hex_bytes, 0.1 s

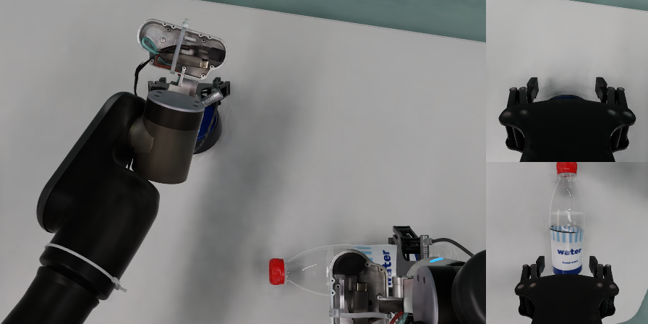R 173 724 173, 0 95 31, 0 -31 95, 68. L -77 778 450, 1 74 67, 100 -1 -1, 68. Camera 820, 0 92 40, 100 1 0

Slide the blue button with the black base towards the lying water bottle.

80080080080080080001C7C18157EE7F98037FD002
